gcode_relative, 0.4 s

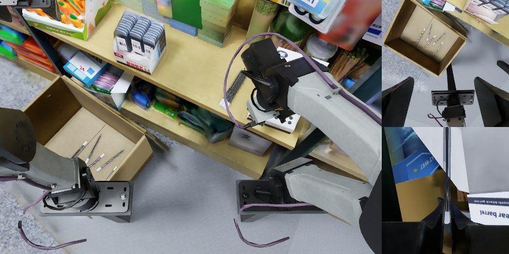R 215 -302 587, 36 -62 -70, 92 36 15, 7. L 278 271 755, 46 -2 -89, -1 -100 2, 87. Camera -116 -5 1154, 39 -2 -92, -1 -100 1

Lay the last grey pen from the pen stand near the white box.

T1 G91 G1 X-5.5 Y28.4 Z15.7 A3.5 B0.1 C-2.8 S0.0
